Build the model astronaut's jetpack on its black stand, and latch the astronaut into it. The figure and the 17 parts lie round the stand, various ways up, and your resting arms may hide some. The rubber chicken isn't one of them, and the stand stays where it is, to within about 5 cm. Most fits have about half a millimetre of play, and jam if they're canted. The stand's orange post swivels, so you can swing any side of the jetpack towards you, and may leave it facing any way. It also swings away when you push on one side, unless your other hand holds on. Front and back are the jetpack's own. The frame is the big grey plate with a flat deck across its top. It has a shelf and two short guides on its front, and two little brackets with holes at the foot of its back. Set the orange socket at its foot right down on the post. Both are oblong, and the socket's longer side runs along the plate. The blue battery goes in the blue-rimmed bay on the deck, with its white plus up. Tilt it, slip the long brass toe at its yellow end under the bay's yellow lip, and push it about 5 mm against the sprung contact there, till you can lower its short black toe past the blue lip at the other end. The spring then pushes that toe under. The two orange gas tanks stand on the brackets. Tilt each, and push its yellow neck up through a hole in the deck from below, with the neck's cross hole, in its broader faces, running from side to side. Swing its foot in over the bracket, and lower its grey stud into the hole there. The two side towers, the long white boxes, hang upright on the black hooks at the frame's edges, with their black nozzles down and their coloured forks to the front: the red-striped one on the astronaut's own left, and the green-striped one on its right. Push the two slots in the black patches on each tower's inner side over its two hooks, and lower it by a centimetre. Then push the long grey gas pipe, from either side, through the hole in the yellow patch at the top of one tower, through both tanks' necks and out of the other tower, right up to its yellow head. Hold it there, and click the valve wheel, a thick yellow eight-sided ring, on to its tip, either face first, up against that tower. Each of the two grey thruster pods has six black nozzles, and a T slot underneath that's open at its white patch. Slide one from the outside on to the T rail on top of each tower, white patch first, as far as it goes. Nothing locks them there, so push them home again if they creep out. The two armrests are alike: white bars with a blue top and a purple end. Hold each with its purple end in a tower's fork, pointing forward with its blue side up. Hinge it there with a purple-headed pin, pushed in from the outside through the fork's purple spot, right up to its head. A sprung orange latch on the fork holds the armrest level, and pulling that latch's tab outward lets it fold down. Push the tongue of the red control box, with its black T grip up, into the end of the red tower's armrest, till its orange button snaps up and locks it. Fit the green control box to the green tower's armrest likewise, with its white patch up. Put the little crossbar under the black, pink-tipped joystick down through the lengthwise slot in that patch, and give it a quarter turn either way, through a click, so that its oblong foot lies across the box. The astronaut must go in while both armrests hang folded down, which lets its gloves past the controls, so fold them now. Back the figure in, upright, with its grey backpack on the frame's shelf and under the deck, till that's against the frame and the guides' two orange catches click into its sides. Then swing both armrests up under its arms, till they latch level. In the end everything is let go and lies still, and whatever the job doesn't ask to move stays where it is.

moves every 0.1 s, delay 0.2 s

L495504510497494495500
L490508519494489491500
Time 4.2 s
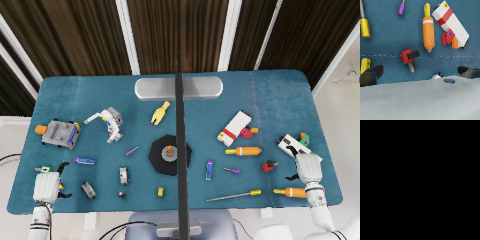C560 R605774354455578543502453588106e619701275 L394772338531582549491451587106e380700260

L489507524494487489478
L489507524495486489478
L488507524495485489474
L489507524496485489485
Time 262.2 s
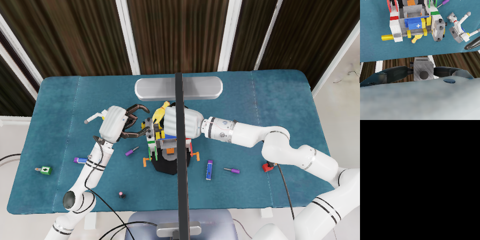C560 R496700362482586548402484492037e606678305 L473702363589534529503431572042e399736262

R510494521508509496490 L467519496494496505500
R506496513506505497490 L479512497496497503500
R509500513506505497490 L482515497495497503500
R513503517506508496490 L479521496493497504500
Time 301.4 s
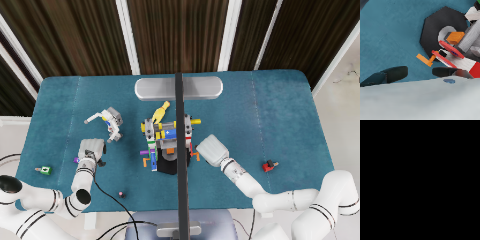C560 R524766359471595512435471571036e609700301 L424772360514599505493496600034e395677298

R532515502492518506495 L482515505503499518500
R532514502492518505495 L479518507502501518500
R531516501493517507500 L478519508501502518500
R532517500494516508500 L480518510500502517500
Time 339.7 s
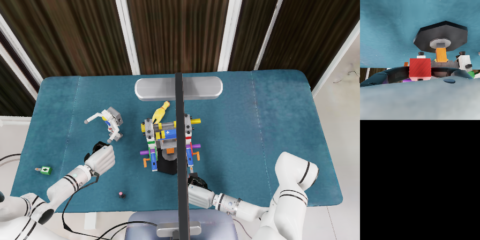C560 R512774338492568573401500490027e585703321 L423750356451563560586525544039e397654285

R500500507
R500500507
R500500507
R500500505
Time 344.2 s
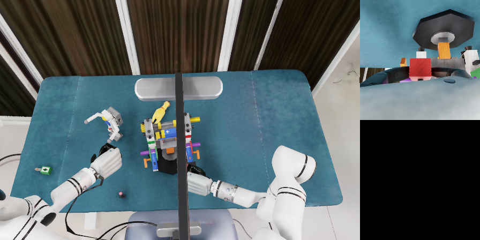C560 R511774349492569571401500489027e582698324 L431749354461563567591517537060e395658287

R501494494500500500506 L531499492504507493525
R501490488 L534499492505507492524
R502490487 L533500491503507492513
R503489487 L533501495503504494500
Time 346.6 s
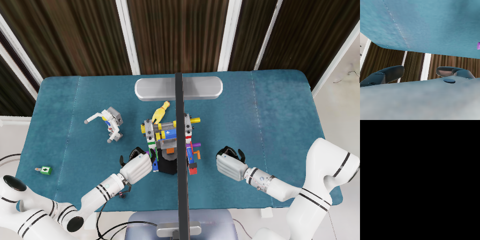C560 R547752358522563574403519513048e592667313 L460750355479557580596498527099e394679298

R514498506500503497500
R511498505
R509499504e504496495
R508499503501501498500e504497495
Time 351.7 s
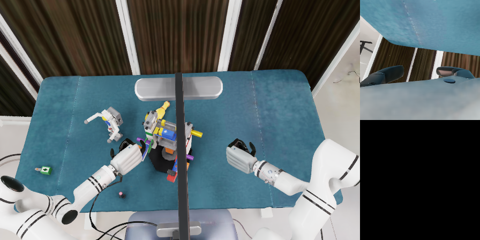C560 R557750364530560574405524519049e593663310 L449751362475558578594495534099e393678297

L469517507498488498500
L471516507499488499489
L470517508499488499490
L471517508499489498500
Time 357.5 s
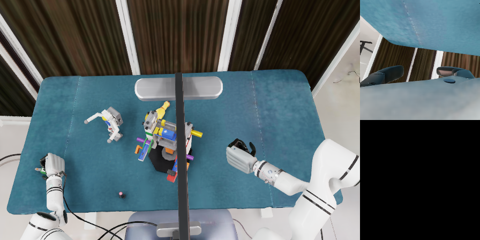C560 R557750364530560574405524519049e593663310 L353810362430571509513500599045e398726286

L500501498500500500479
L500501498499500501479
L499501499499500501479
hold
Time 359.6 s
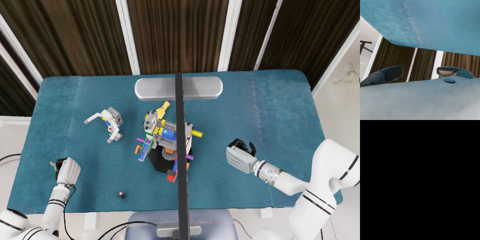C560 R557750364530560574405524519049e593663310 L379788354432561541554503584027e386705284

L529490490499514501490
L526491492499512500490
L525492492499512500490
L530491491499515500490
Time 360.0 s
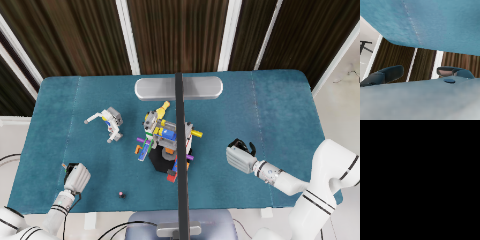C560 R557750364530560574405524519049e593663310 L391786350440562551568506573027e386701285

L524492493500512499490
L523492493500512499490e499492500
L529492490499515499490
L522494492499512500490
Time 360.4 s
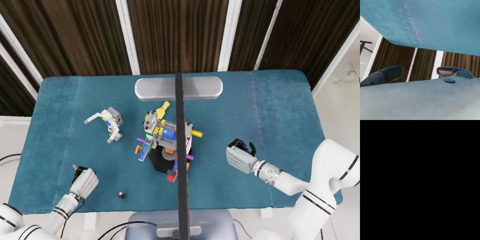C560 R557750364530560574405524519049e593663310 L401784346451564559580506560027e386698286

L523494494499512500490
L529492492498515498490
L523493494499511498490
L522493495500512499490
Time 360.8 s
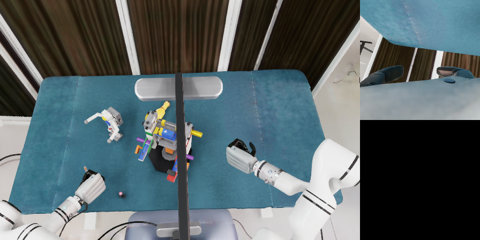C560 R557750364530560574405524519049e593663310 L412783343463566565590506544027e386695287

L529493492498516498490
L521493495499512499490
L521493497500512499490
L529492493499515498490
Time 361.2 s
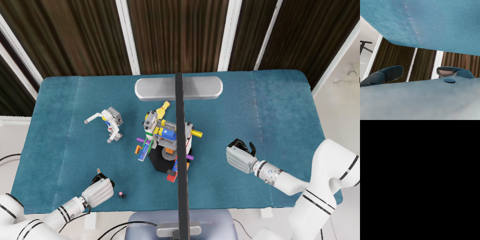C560 R557750364530560574405524519049e593663310 L423781339477569568596505527027e388692291

L522493496500511499490
L521493498500512499490
L528493496499516498490
L535490498500519497490
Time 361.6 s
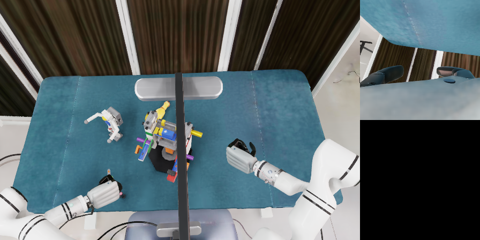C560 R557750364530560574405524519049e593663310 L432779337490571570599503511027e391690295

L535492499500519497490
L523494501501512498490
L518495504501510499490
L519495506501511499490
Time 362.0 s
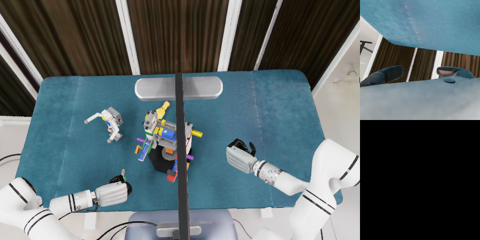C560 R557750364530560574405524519049e593663310 L444777337508572569599500488027e395689301

L520494508502511499490
L516495506502509499490
L512496507502507499490
L509497507501505499490
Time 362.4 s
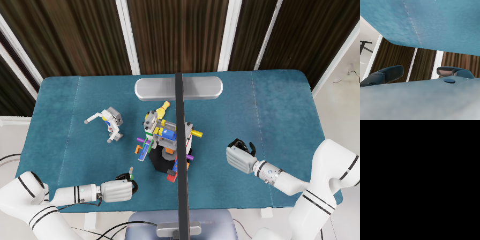C560 R557750364530560574405524519049e593663310 L450776339518572567597500475027e399690305

L508497507501505500490
L507497506502505500490
L507497506502504499490
L507497506501504499490
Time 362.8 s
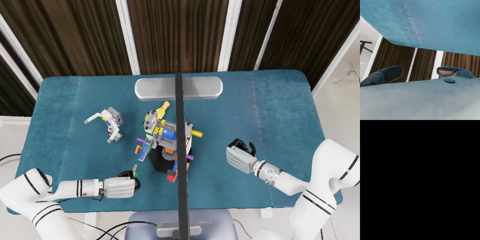C560 R557750364530560574405524519049e593663310 L452775342522571567595500468027e402690307

L507497505501504500490
L505497503
L503498501
L502498500
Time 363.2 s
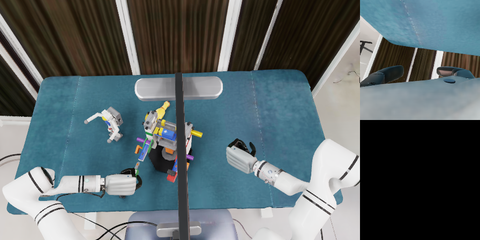C560 R557750364530560574405524519049e593663310 L454775344525571566593501464027e403691309

L502498500
L502498500
L502498500
L501498500
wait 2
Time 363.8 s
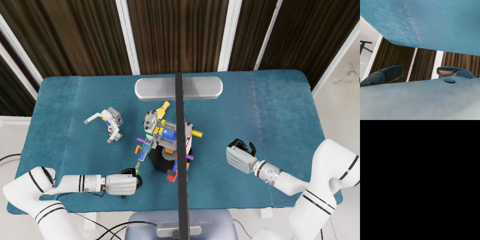C560 R557750364530560574405524519049e593663310 L455775344525570566593501464027e404691309

hold
L500499503502502498490
L500498505503504496490
L500500503501502497490
hold
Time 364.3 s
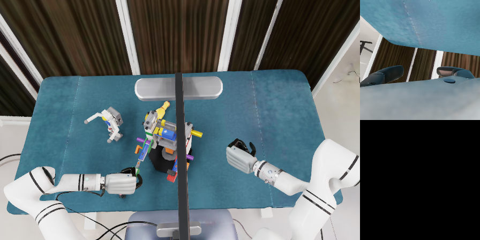C560 R557750364530560574405524519050e593663310 L455774345528568567592500462027e404692309

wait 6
L500501500
hold
L501500502
L501500505
L503500506
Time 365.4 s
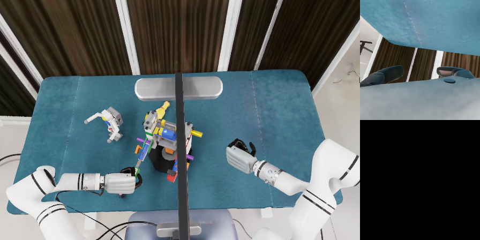C560 R557750364530560574405524519050e593663310 L455774345530568567592498461027e404695309

L504499506
L504499506
L503500507
L503500505
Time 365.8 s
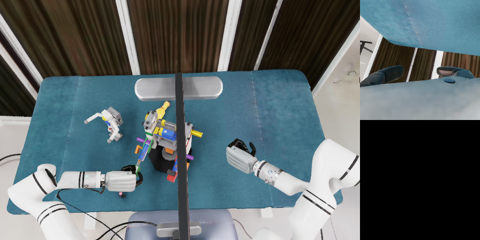C560 R557750364530560574405524519050e593663310 L455774347530568567592498461027e404696309

L502500502
hold
hold
L501499503500502499490
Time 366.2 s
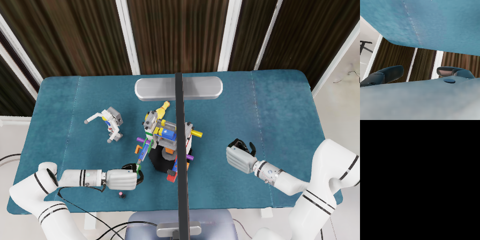C560 R557750364530560574405524519050e593663310 L456774349530568567592498461027e405696310

L500498506499503499490
L500499509
L502500509
L504501509
L505501509
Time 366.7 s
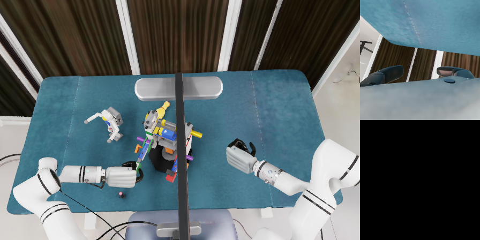C560 R557750364530560574405524519050e593663310 L456774351532569565591497458027e406699310

L506500507
L507499506501499500490
L506498507
L504497507
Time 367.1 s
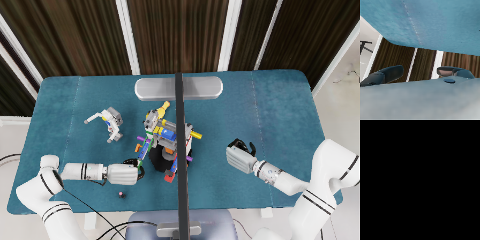C560 R557750364530560574405524519050e593663310 L457774353532568566591497459027e407700310

L502496508
L502496505
L501497504
L500498504
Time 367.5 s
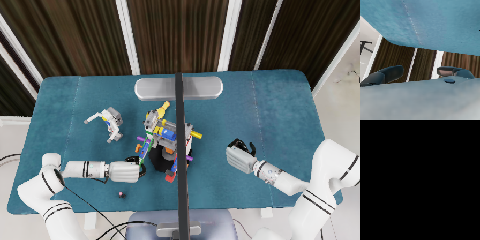C560 R557750364530560574405524519050e593663310 L458774355531569566591497459027e408700311

L501499503
L502500502
L502499502
L503498502
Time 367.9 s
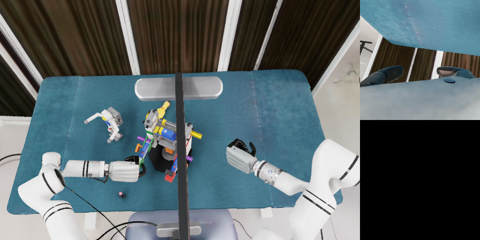C560 R557750364530560574405524519050e593663310 L458774355532569566591497459027e408700311

L502498502
L501498503
L501498503
L501498503
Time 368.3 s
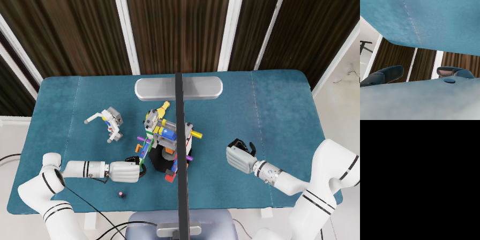C560 R557750364530560574405524519050e593663310 L458774355532568566591497459027e408700311

L501498503
L501498503
L501498503
L501498503
L501498503
L501498503
L501498503
L501498503
L501498503
L501498503
L501498503
L500499502
L500500501
L501499500500500499533
L501499500500500499533
L501500501500499499522
L499502498500500501506
L499502497
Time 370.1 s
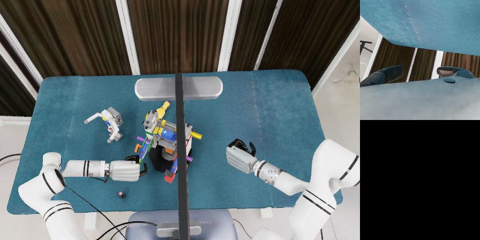C560 R557750364530560574405524519050e593663310 L459773356532568566591497459045e408700311

L498501497
L498502498
L495494492
L492486486
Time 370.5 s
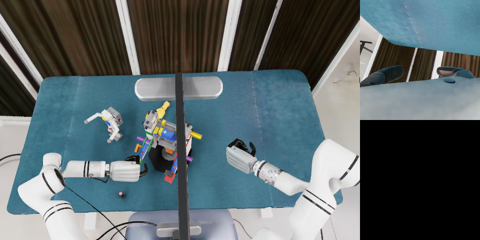C560 R557750364530560574405524519050e593663310 L459773356532568566591497460046e408699311

L490482483
L490482484
L490480495499492501521
L491477508500485501521
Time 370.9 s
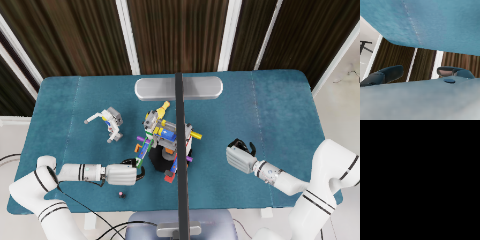C560 R557750364530560574405524519050e593663310 L456768350532568566591497459047e405692310

L494480522501482501540
L497485528501483500536
L500491520501489500521
L500494516501491499510
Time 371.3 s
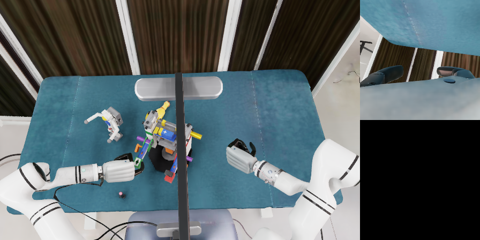C560 R557750364530560574405524519050e593663310 L453761355518568571597498478085e403681308

L500495517501491498507
L500494518501491498505
L500496514500493499500
L501497508500496500500
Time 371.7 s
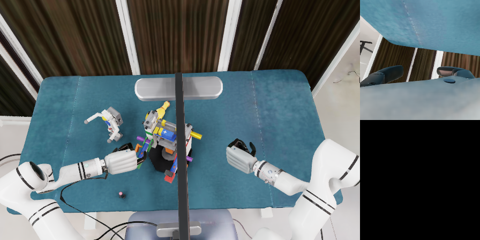C560 R557750364530560574405524519050e593663310 L452758362509567574600496492099e403678307

L501499506500496499500
L501500507500496499500
L501501507500496499500
L501502506500496499500
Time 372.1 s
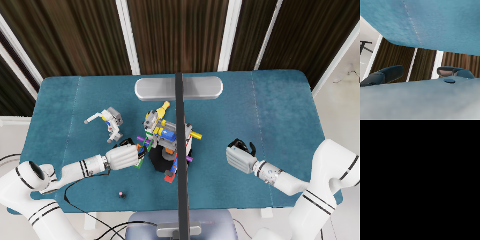C560 R557750364530560574405524519050e593663310 L452757366504567575600496498099e403677307

L501502506500496499500
L501502506499496499500
L501502503
hold
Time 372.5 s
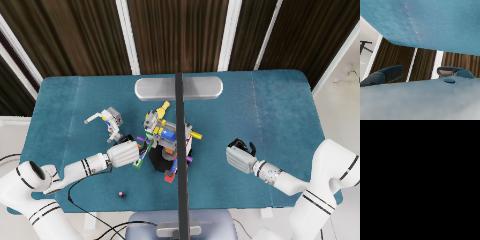C560 R557750364530560574405524519050e593663310 L452758369501566575600495504099e404678307

hold
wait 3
L501503508
L502507515
L502508520
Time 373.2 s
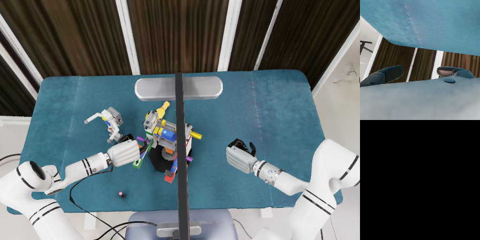C560 R557750364530560574405524519050e593663310 L452758370500567574600494506099e404679308

L501509519
L502505517
L504503514
L505500516
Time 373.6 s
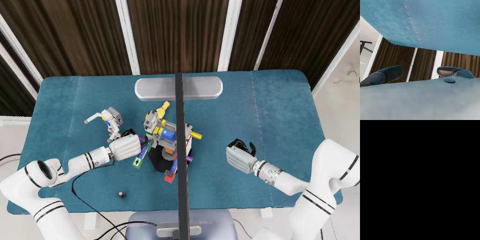C560 R557750364530560574405524519050e593663310 L452761377500567574600494506099e406683310

L504500519
L505499523
L507499524
L511499523
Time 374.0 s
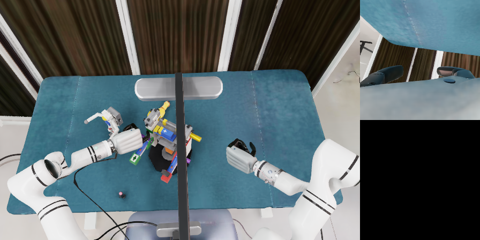C560 R557750364530560574405524519050e593663310 L453762383500568574600494506099e408686312

L513499522
L515499519
L516499517
L515499514
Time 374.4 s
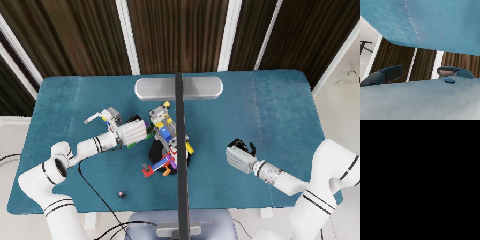C560 R557750364530560574405524519050e593663310 L457762392500567574600494506099e413690315

L514499512
L503499507
L493498503
L490499500
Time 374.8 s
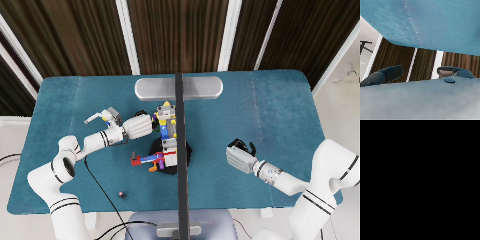C560 R557750364530560574405524519050e593663310 L462762398500567574600494506099e416693317

L490502499
L491501499
L490501500
L490502499
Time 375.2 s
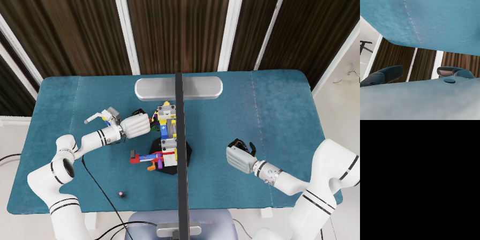C560 R557750364530560574405524519050e593663310 L459761398500567574600493506099e416694316

L490502499
L492502499
L495502499
L497502499
